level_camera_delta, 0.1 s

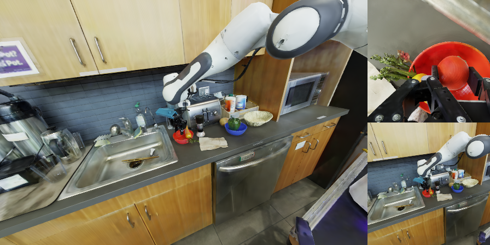R -72 368 641, 1 100 -1, -75 1 67, 43. Camera 600, -5 43 90, 99 12 0

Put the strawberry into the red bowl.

R499531500500500501460
